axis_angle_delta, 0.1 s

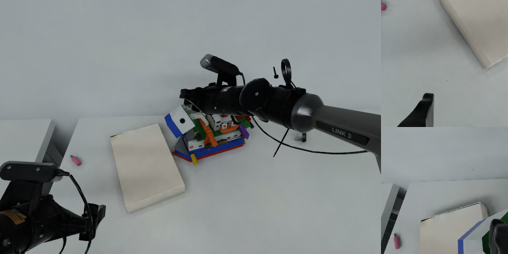R 490 41 197, 62 58 -53, 26 -79 -55, 11. L 225 259 174, 60 -9 -79, -14 -99 1, 97. Camera 37 36 585, 68 1 -73, -1 -100 -3

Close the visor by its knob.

right position: -0.6 1.9 -1.2; rotation: -0.94 -0.30 0.17 3.2; gripper: 0.0
left position: 0.0 0.0 0.0; gripper: 9.8
